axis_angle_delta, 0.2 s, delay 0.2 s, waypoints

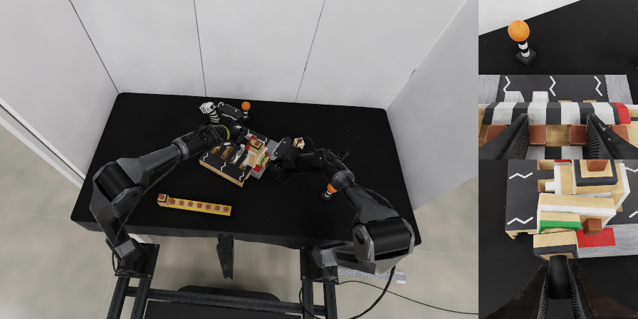R 278 -143 126, 33 54 -77, 85 -53 0, 17. L 388 -14 167, 61 -36 -71, -50 -87 1, 45. Camera -158 -24 922, 50 0 -87, 3 -100 2

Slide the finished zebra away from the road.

right position: 0.4 0.8 -0.3; rotation: 0.02 -0.74 0.67 0.4; gripper: 0.1
left position: 0.5 0.8 0.2; rotation: 0.37 -0.42 0.83 1.1; gripper: 0.0
